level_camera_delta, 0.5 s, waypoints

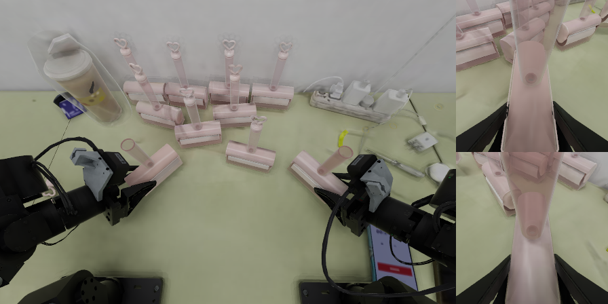R 207 389 106, -53 57 63, 75 -4 66, 46. L -184 385 122, 60 54 59, 72 -3 -70, 46. Camera 451, -1 90 43, 100 1 0

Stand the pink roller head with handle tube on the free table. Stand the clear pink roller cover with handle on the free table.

R465504457498474507497 L539508471496523499497
